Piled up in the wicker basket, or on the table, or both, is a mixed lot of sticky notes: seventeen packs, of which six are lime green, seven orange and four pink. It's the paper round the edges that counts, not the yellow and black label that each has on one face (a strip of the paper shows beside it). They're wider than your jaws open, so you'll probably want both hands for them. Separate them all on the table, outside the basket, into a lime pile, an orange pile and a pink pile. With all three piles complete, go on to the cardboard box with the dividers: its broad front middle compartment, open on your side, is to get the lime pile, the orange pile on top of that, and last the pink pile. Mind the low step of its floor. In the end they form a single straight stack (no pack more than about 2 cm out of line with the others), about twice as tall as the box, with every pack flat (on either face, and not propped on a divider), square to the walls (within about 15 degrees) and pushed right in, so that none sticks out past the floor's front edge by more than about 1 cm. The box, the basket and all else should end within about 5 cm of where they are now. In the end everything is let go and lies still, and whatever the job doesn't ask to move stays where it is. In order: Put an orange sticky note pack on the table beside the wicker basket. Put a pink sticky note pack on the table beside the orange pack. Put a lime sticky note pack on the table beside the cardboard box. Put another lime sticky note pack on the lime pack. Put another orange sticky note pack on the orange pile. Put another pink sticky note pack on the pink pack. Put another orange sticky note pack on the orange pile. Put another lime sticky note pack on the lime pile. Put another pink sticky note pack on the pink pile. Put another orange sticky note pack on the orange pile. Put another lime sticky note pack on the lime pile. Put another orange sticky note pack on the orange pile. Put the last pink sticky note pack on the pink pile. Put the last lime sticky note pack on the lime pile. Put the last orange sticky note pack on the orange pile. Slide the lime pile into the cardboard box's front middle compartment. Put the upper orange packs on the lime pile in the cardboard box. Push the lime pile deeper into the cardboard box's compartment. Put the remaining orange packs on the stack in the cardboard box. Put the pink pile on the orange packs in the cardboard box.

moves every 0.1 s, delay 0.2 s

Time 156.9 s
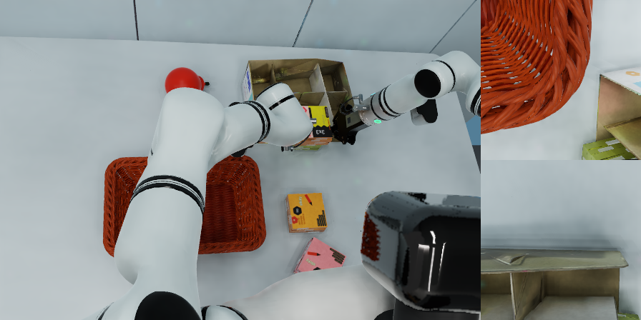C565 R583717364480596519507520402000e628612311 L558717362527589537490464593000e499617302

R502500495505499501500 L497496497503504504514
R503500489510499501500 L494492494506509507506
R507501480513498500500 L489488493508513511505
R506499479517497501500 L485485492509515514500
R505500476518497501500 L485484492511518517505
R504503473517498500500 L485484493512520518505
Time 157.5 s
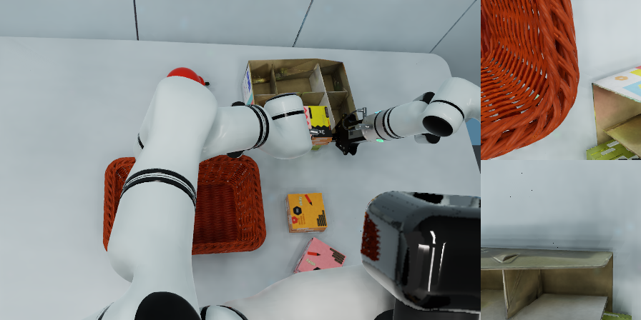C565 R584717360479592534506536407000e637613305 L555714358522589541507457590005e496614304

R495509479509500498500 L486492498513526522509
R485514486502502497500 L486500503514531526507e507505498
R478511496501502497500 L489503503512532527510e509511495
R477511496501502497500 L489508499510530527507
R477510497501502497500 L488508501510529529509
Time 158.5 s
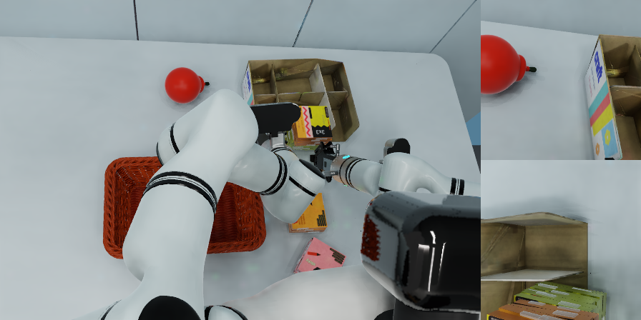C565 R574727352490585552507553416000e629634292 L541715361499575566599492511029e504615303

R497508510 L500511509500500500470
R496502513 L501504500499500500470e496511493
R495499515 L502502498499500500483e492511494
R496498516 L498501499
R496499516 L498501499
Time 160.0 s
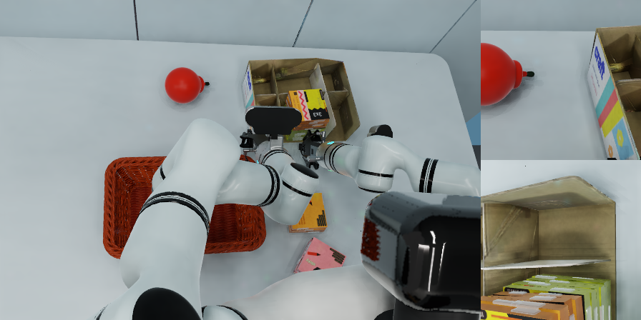C565 R570729359490585552507553415000e620631299 L540718361498575566600497507023e502624297

R503497497 L498494501
L500497504
L501498503
L501498503
L501498503
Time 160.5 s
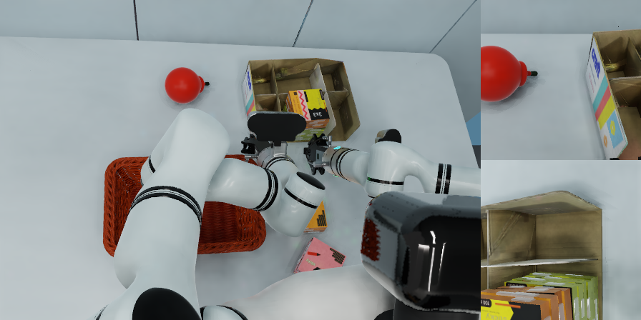C565 R571725355490585552507553415000e625631298 L540713356497575566600498507019e499622299

L501499502
hold
hold
R505494495499500500500 L506496494498495494500
R510488490498499501500 L511492488497489488500
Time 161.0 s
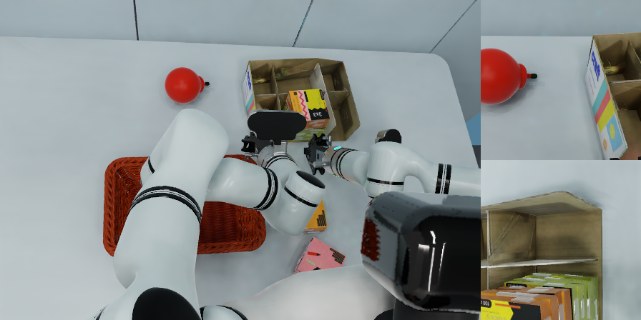C565 R571725355490585552507553416000e626630298 L540713357498574567600497507019e498623299

R521491483495500502500 L519499479493480480495
R530497477494500502500 L525507473490473474495
R530500472493500502500 L526512466488470472493e505507494
R527501469493501502500 L523514463487469472495e502506495
R519501467493501502500 L518512462487469475495
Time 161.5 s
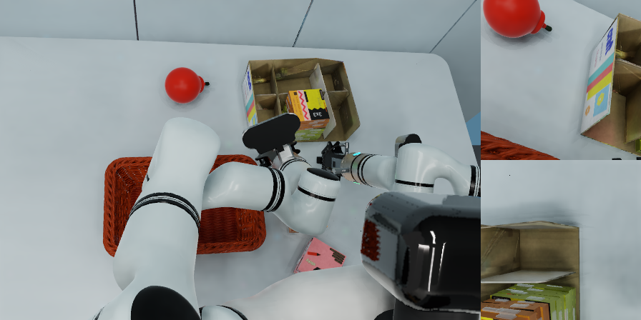C565 R578721347486588546507547412000e636626296 L549713348502582558584467543014e498626296

R513502464492500503500e519490491 L512513459485467475500
R505501463493500503500 L505513457485465477500
R502500463494501503500 L498513457484465479500e482512488
R499501468494500503500 L499511464486472484493e484505495
R500501475495500502500 L496508475490479489493
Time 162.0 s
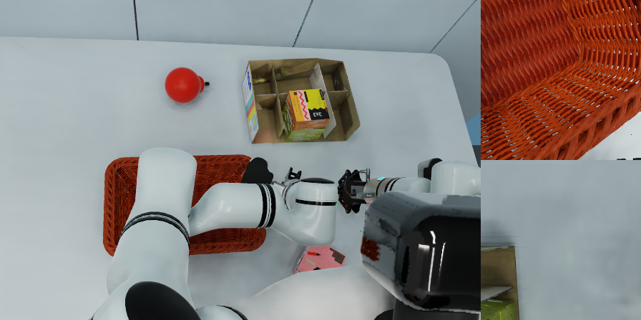C565 R584722328482592535505536407000e646622291 L555719327513591540520458589007e494633290

R500500488 L499504486495489494500
R500501495 L499502495498497499500e498499501
Le500496504
hold
hold
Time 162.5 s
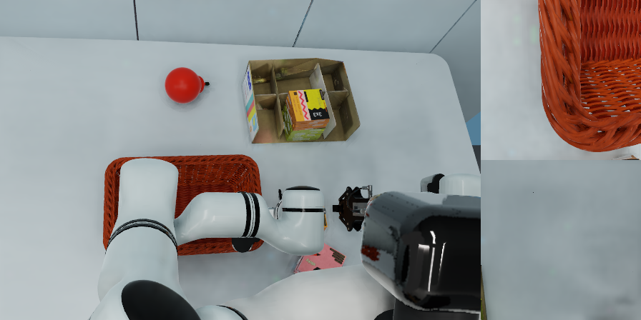C565 R584722320479593530504531405000e649623287 L555722318516593532491469595000e490635287

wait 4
R498506500 L502506501
R496512500 L504512501
R494519498 L506518499
R494523499 L506523499e510497504
R495519498 L504519498e508494507
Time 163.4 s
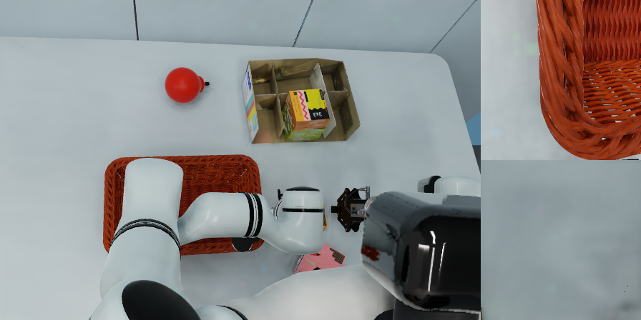C565 R584726320480593530504531405000e647624287 L555726319516593532491469595000e491635288

R496513499 L504510501
R493506499 L507504500
R491501499e494508494 L509500499
R489498499e494508494 L511498499
R490499497 L510499499e510493507
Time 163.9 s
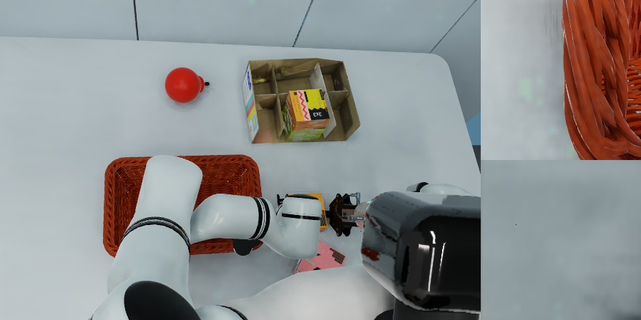C565 R582733320480593530504531405000e644629285 L557733319515593532491469595000e495634289

R489498497 L511498499e509492508
R487497498 L514496499
R487495498 L513495498500502498500
R486494499 L512494497500502497500
R486489499500499503500 L511490497500501497500
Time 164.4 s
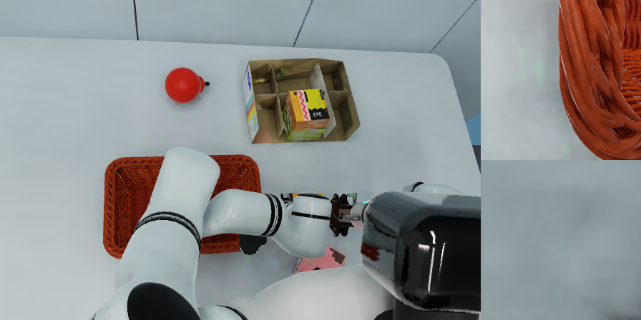C565 R581733320483594530504531405000e642631284 L558733319513594532491469595000e499632290

R486484499500499503500 L511486497500501497500
R486487500500499504500 L511489497500502497500e500493507
R486492500501499504500 L511494497500502497500e502494505
R487495500501499503500 L512496498500502497500
R487496499500499503500 L512497496500501497500
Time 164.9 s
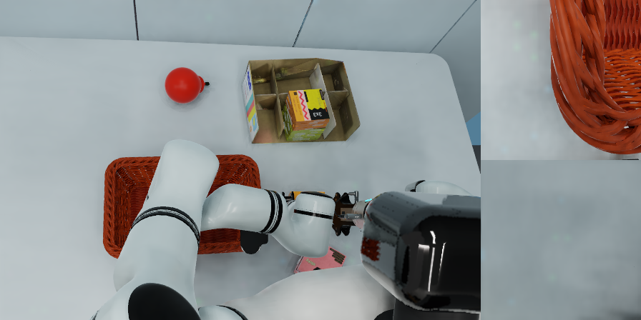C565 R581730320484594530503531405000e642630285 L558730319513594533491468594000e498630292

R487496499500498504500 L512497496500501497500
R487496499500498504500 L512497496499502497500
R487496499500499503500 L512497496499502497500
R487496499500499503500 L512497497500501497500
R486496499500499503500 L512497497500501497500
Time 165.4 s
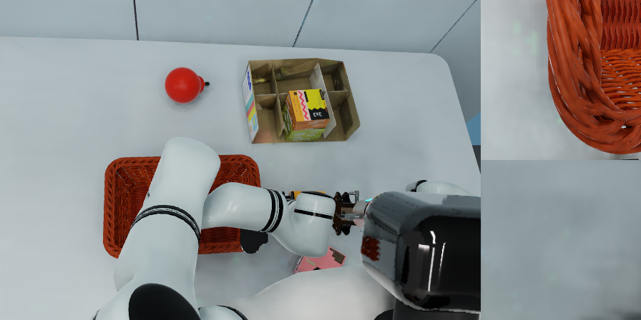C565 R581730320484594530503531405000e643630285 L558729319513594532492468595000e499630293

R486489500500499504500 L511491497500502497500
R486483500500499504500 L511484497500502497500
R486476503500498504500 L511478500500501497500
R487473504500498503500 L512475501500501497500
R487468510501498503500 L512470507501502497500
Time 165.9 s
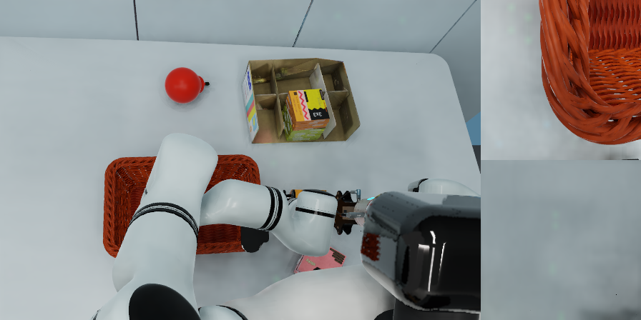C565 R581726320484594530503530405000e643628286 L558726319513594533491468594000e498628294

R486465514501498504500 L511467511501502497500e499477518
R486463525501498504500 L511465522502501496500e499473519
R486463533501497503500 L511464531503502496500
R486469538501497503500e495468530 L511471536503502496500
R487477539501498503500e493470527 L512477536503501496500
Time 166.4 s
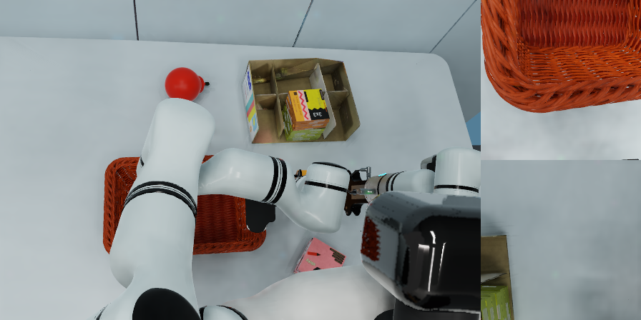C565 R581712328484594529503530405000e645620294 L558712327514593534491467594000e496620301

R487482538501498504500 L512483534503500496500
R486485535501498504500 L512487530503501496500
R486489531501498504500 L512491527503502496500
R486490530501498503500 L512492526503501496500
R486491528501499503500 L512493524502501496500
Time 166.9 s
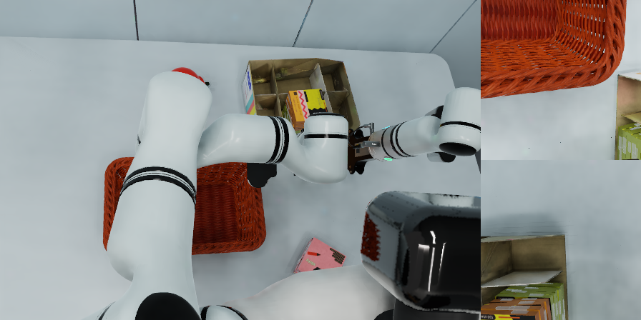C565 R581704345483594529505530405000e642609304 L558704345515591539490462592000e496613305

R486492528501499504500 L511494524502501497500
R485493526500499504500 L511495523502501497500
R486494526500499503500 L512495522502502496500
R485495525501499503500 L512496521502501496500
R485496524501499504500 L512497520502501497500
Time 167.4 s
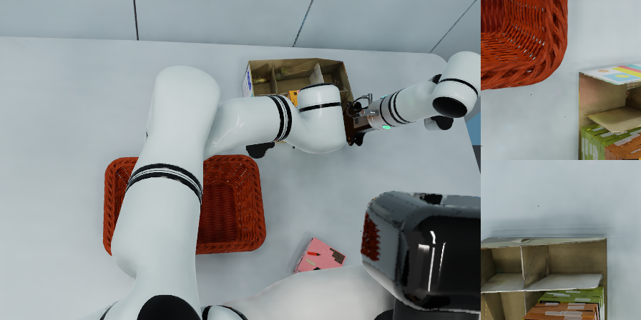C565 R581703360483594529506530405000e637606309 L558702360516589543490458590000e498611305

R486497522500499504500 L512499518502501497500
R486498521500499503500 L512500517502501497500
R486501519500499503500 L512503515501502497500
R486503517500499503500 L512504513501501497500
R486506511500500503500 L512507507501501497500
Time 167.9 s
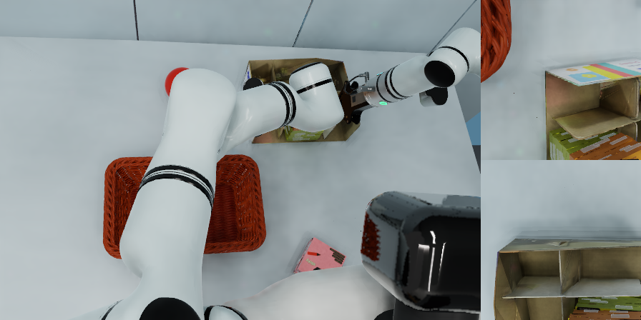C565 R581703372482594529508531405000e631607312 L558703371517587546490455589000e503611305

R486508507500500503500 L513510503501502497500
R491505503500499503500 L507507499500501497500
R497500502500499503500 L501502497
R501498502501500503500 L497500497
R505498503 L493500498e487496505
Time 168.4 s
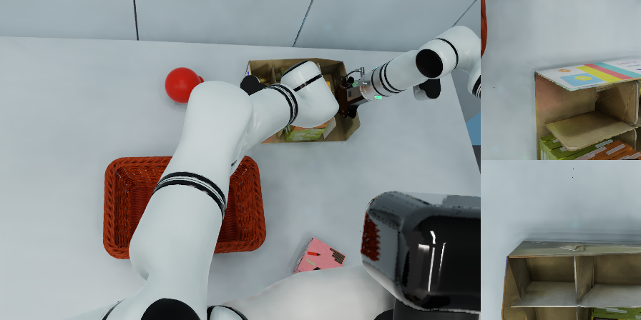C565 R581707376481594528508530405000e626609313 L558707375519586547489454588000e507613303

R504499501 L494501500e493495504
L497500501
hold
hold
hold
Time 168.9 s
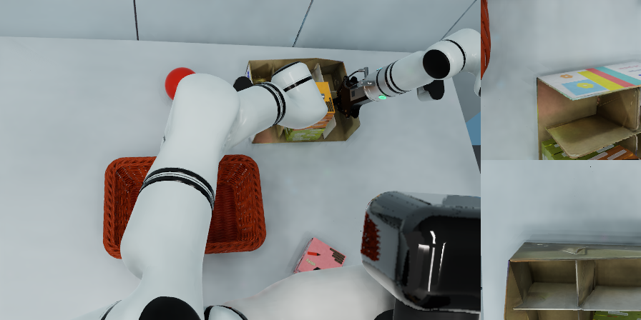C565 R583707377479593529507531405000e628609312 L556707375520586547489454588000e502612304

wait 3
R500488498 L500488498
R499477496499501500500 L500476496499501500500
R500477479498504499500 L495477484499505500500
R498482462497507499500 L492482471498507500500
R499497449495507499500 L486498462496509501500
R500508448495508499500 L486507461496510501500
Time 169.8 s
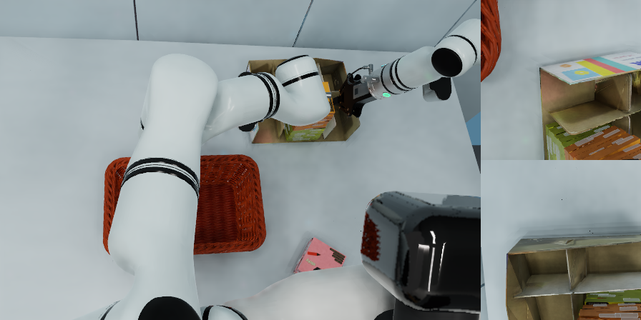C565 R580699370480594528500529404000e632605312 L557699368524587544493456590000e495608307

R498513445495508499500 L487513458495510501500
R496513445496507500500 L490513458496510500500
R496513445495507500500 L492512458496510500500e478511491
R496514443494508500500 L494512457495510501500
R500513444495509501500 L498512458495509501500
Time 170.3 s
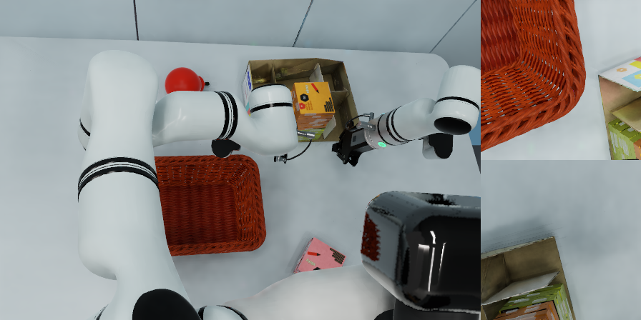C565 R579703343484596523483520404000e640607307 L552703346530590532512463592000e480608306

R504513443495508501500 L503513458496510501500
R509514443495509501500 L509512458496510501500
R510513444495509502500 L514512456496511501500
R512513444494509502500 L516512456496511501500
R512513445494510502500 L516512456495511501500e511516494
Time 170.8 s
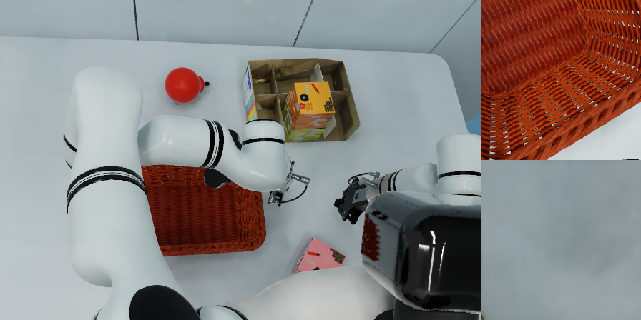C565 R581709315486598517466511407000e644617297 L553709324533592519530470591000e477612303

R512514445495510502500 L516512457496511501500e513518493
R511514446495510503500 L516514456496510501500
R508517459496507502500e511510461 L513517466497508501500
R505519472497505501500 L509519478498505501500
R502512488499503501500 L504511491
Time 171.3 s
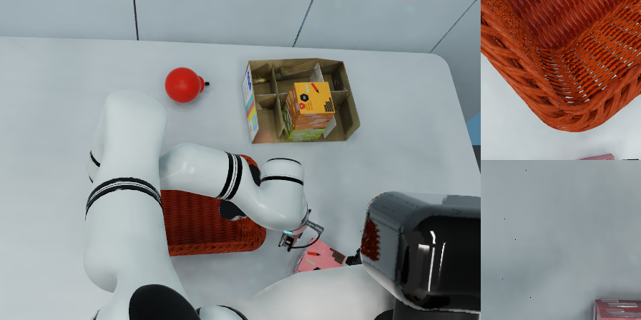C565 R586716288484598511450502413000e652625279 L561716302533594506548477585000e483619301

R500504495 L503503496
Le499505497
Le499504497
hold
hold
